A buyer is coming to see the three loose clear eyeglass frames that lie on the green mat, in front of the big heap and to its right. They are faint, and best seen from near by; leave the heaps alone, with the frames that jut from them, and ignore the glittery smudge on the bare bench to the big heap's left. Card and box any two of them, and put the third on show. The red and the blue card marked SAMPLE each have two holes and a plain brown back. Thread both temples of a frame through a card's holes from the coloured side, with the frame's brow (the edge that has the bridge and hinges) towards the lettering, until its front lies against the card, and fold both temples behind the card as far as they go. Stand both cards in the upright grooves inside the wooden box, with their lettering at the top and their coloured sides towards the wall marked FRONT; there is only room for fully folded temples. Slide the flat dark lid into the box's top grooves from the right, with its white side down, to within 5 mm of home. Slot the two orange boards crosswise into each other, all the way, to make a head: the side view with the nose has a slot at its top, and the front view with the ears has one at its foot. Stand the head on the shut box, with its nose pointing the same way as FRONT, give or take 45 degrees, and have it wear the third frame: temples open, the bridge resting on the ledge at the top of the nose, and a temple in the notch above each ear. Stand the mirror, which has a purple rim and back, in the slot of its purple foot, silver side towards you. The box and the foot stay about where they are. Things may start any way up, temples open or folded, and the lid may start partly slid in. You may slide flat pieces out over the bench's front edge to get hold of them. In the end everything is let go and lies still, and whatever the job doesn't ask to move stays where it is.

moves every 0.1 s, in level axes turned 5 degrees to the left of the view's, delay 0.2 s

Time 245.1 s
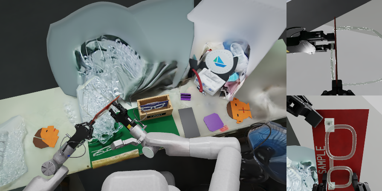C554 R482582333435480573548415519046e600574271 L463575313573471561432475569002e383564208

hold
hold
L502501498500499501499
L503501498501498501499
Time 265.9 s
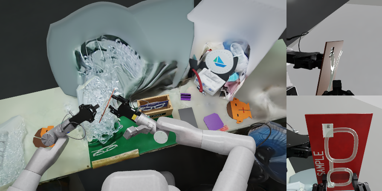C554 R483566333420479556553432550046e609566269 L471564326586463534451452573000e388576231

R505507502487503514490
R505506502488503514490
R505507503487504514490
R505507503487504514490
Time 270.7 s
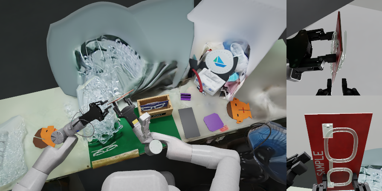C554 R491574337449477583582517555046e601585261 L482562326587462532454462580020e391580234

L505501503502500501500
L504500503502500501500
L504501502502500501500
L504501502503500501500
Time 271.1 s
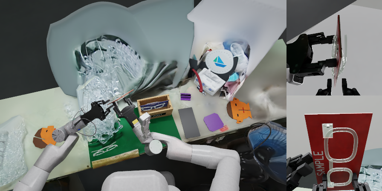C554 R491574337449477583582517555046e601585261 L485562327588464531455458579020e392581236

L504501502
L503500502502500501500
L503500502
L503500503e499497505
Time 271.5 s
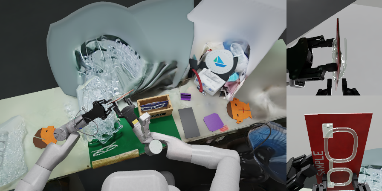C554 R491574337449477583582517555046e601585261 L486563328588464530456455578020e393582238

L504500502e499497505
L503500502
L503500503
L503500503
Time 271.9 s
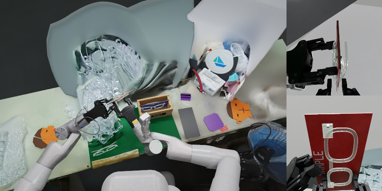C554 R491574337449477583582517555046e601585261 L487563328589464530456455578020e393582239

L501500502500500500481
L500500501500500500481
L500500500500500500490
hold
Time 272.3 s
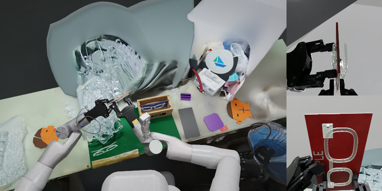C554 R491574337448477583581517556046e601585261 L488563329589464530456455577002e394582240

hold
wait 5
R500500500500500500514
R500500500500500500513
R500500500500500500511
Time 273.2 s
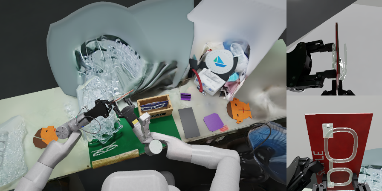C554 R491574337449477583582517555046e601585261 L488563329589464530456455577002e394582240

hold
hold
hold
hold
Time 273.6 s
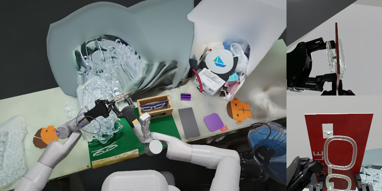C554 R491574337449477583582517555058e602585260 L488563329589464530456455578003e394582240

R507503488
R514507476
R525512481496499498500
R533512492493499495500
R526506499496500496500
R525505504496499495500
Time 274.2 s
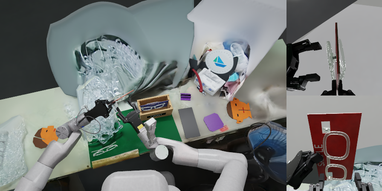C554 R500577331447482583581517555058e609582255 L488563329589464530456455578003e394582240

R529508508492498494500
R537507512492500493500
R524503508496500495500
R523507508496500494500
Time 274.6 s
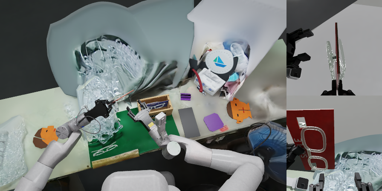C554 R512581334445495583582517555058e620573250 L488563329589464530456455578003e394582240

R527512508493500493500
R535513511492501492500
R523507507495500495500
R524507508495501494505
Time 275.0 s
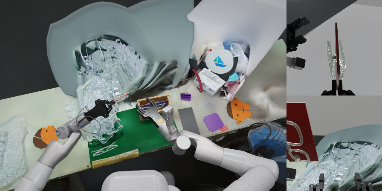C554 R521585336445507583583516554058e626566246 L488563329589464530456455578003e394582240

R528513508493501493505
R534514510493501492500
R523510507495501495500
R524509508495502495500
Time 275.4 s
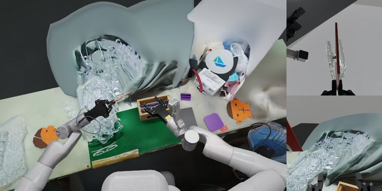C554 R532591340447521582584514552062e631559241 L488563329589464530456455578003e394582240

R527514507493502493500
R535516509492503492500
R523510506495502495500
R523510506495503495500
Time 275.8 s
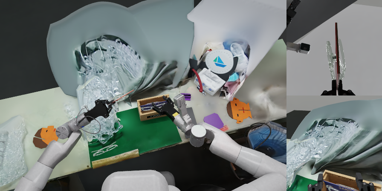C554 R541596342450533580586512549062e633555239 L488563329589464530456455578003e394582240

R527515505492503493500
R534516508492504492500
R522508506496502496500
R522510504495503496500
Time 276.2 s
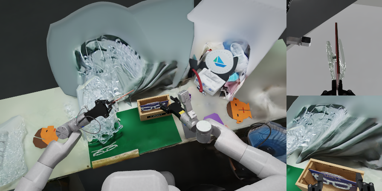C554 R552602344457545578589508544062e634553237 L488563329589464530456455578003e394582240

R528516503491504494500
R532517505491505493500
R532516504491506493505
R532519501490506493505
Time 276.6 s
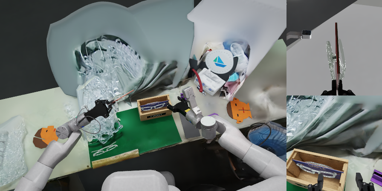C554 R562608345464556575592506539062e635551236 L488563329589464530456455578003e394582240

R527515501492505494500
R526516499491507494500
R527520496489508494500
R518514498492505496500
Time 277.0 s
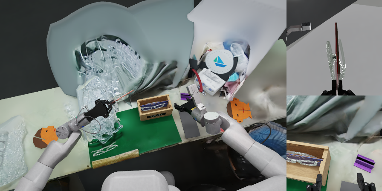C554 R574616344477569569596502529067e634550237 L488563329589464530456455578003e394582240

R514514496492506497500
R513516492491507497500
R511515492492506497500
R505508496496503499500
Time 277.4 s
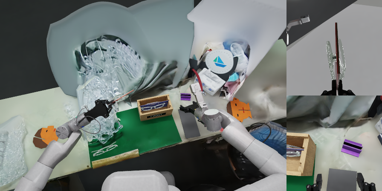C554 R582623341489579560598500518067e634551239 L488563329589464530456455578003e394582240

R500508496496502500500
R499510494495503500500
R499510494496503499500
R498509494496503499500
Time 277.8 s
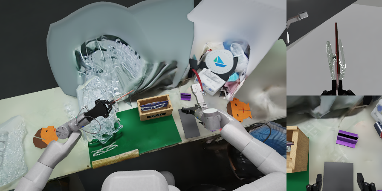C554 R583626340492583556599500514067e633552240 L488563329589464530456455578003e394582240

R498509494496502500500
R498509495497502500500
R500509495497502499500
R498509494496502500500
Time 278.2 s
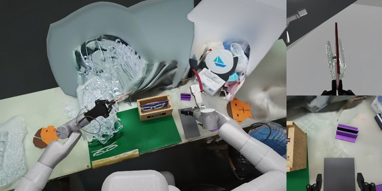C554 R583629338495585552600500510067e632553242 L488563329589464530456455578003e394582240

R498506496
R499503498
R499502499
R500502499
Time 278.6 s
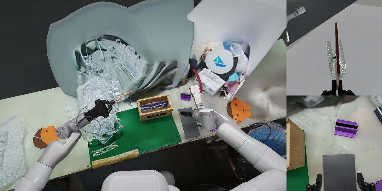C554 R583630337496586550600500508067e632554242 L488563329589464530456455578003e394582240

R500502499
R499502499
R499502499
hold
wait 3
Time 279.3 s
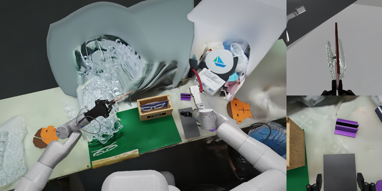C554 R583631337496587550600500508067e632554242 L488564329589465530456455578003e394582240

L505503502498500503498
L510506503495500506498
L513505502495500507498
L513505502496501507498
L510504502497501505498
L510504502497501505498
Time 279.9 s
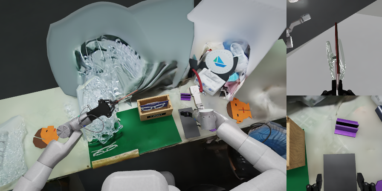C554 R583631337496587550600500508067e632554242 L493567331592476532461457581003e393580241

L512505502495500506498e496489508
L513505502495500507498e496488509
L513506502496501508498
L510503502497501506498
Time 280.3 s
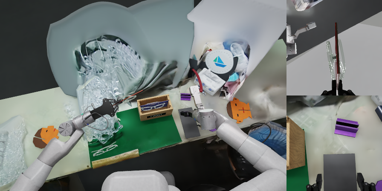C554 R583631337496587550600500508067e632554242 L497570332594487533465459584003e393578243

L511502501497501505498
L512505502496501506498
L514505501495501507498e501491512
L514504502495501507498e500490513
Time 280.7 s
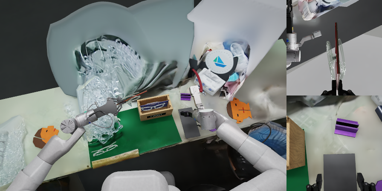C554 R583631337496587550600500508067e632554242 L502573333594498533469462587003e393576247

L510503502497501505498
L510503502497500505498
L512506502496500507498
L514504502496501507498
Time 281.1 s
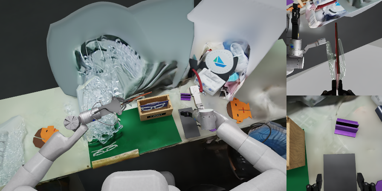C554 R583631337496587550600500508067e632554242 L506576334594509533472465590003e394574251

L514504502495501507498e505490516
L511503502497501505498e502489514
L510503503497501505498
L511506504495500507498
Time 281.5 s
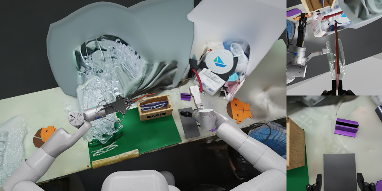C554 R583631337496587550600500508067e632554242 L510578334593518531476468592003e396572255

L514505503495500507498
L514504503496501507498
L511503502497501505498e506489514
L510503503497501505498e505487514
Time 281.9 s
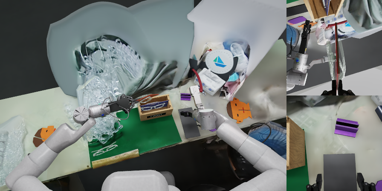C554 R583631337496587550600500508067e632554242 L515581336591531528480474594003e399569262

L511506504496500507498
L513505504495500507498
L514505502495501507498
L511504502497501506498
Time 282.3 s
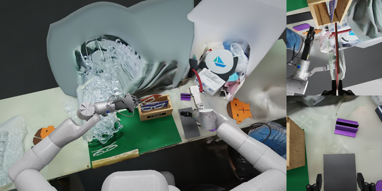C554 R583631337496587550600500508067e632554242 L519584337588540526482478596003e402567267

L511503503497501505498e509486514
L511505503496500506498e511484516
L512506505496500508498
L513506503495501508498
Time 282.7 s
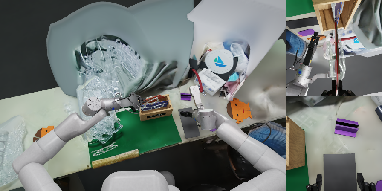C554 R583631337496587550600500508067e632554242 L523587338584549523484482597003e407563273

L511503503497501505498
L510503503497500505498
L511507503495500507498
L514506503495501507498
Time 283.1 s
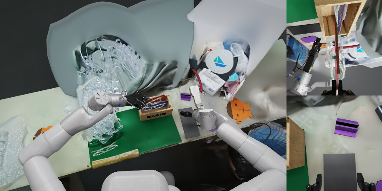C554 R583631337496587550600500508067e632554242 L528590339578559518486488598003e414559279

L514505504496501507498e520483515
L510504503497500506498e516484511
L508504503497500506498
L508505503497500505498
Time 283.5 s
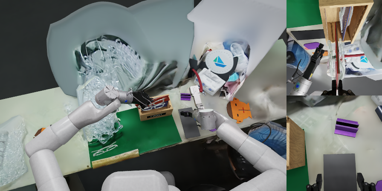C554 R583631337496587550600500508067e632554242 L532592340573567514488493599003e421555284

L509505503497501505498
L508505503497500505498
L507504503497500505498
L507503502498500504498
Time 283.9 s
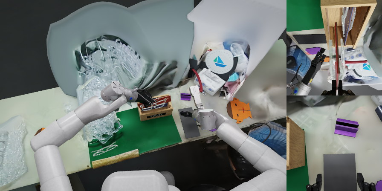C554 R583631337496587550600500508067e632554242 L536595340568573510489497599003e427552287

L505502503499500503498
L503504501
L501505501
L501506501e502495501
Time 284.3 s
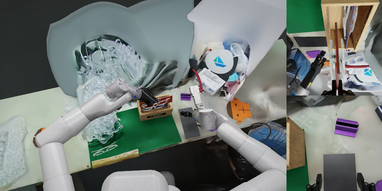C554 R583631337496587550600500508067e632554242 L537596341566575508489499599003e431551288

L501506500499500501498e502495501
L500504501
L501503501
L500504501
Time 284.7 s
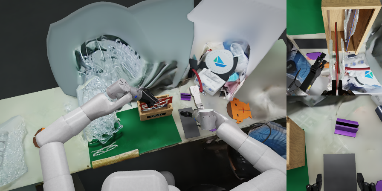C554 R583631337496587550600500508067e632554242 L538598341565575508489500599003e432550289

L500505501
L501506500
L501506500
L501506500
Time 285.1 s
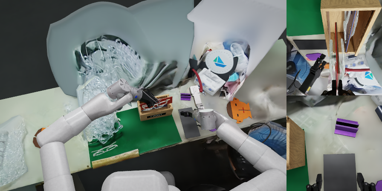C554 R583631337496587550600500508067e632554242 L538600341565576508489500599003e432551289

L501505501500500501498
L501505500
L501503500
hold
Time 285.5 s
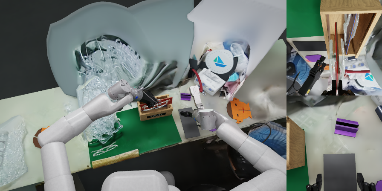C554 R583631337496587550600500508067e632554242 L538601341565576507489500599003e433551289

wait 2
L499503500500500501505
L499504500
L499505500500500502500
L499504500
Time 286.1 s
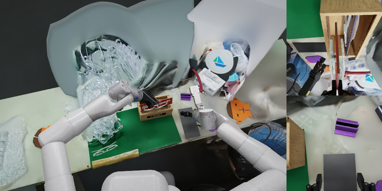C554 R583631337496587550600500508067e632554242 L538602341564576507489500599003e433551289

L500504500
L500503500
L500504500
L500505500
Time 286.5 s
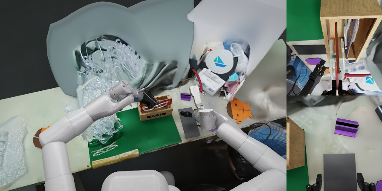C554 R583631337496587550600500508067e632554242 L538604341563577507489499599003e433552289

L500504500
L500502500
hold
hold
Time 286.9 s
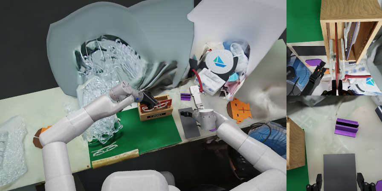C554 R583631337496587550600500508067e632554242 L538605341563577507489499599003e433552289

hold
L499505500500499500500
L499509500
L498509499500499501500
L497507499500500502500
L499507499499500503500
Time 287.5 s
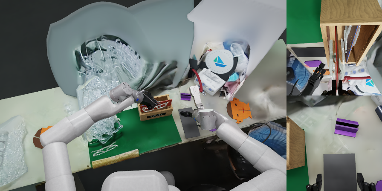C554 R583631337496587550600500508067e632554242 L537608341562578509488499599003e434553289

L502508500499500504500
L502510501499500505500
L502511500499500505500
L502512500500500503500
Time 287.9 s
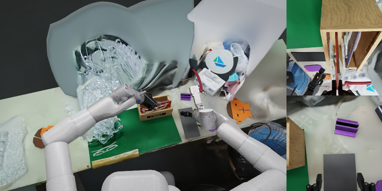C554 R583631337496587550600500508067e632554242 L538612341558581507488499599003e436553289

L501512500500500502500
L501512500e505497501
L501507500500500501500e504495501
L499506501
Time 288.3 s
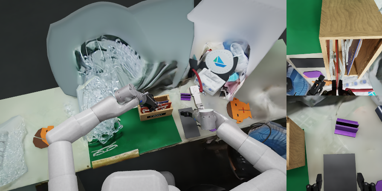C554 R583631337496587550600500508067e632554242 L539617341556583507488499599003e439553290

L500506501
L500508500
L500508500
L500507500
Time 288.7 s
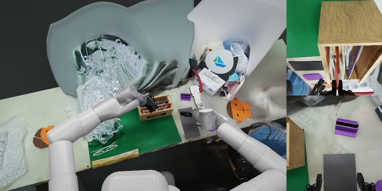C554 R583631337496587550600500508067e632554242 L539619341555583508488499599003e440553290

L500506500
L500506500
L500505500
L499504500
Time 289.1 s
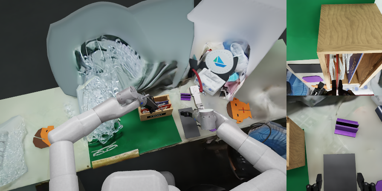C554 R583631337496587550600500508067e632554242 L539622341555583508488499599003e440555290

L499503500
L500504500
L500505500
L500505500
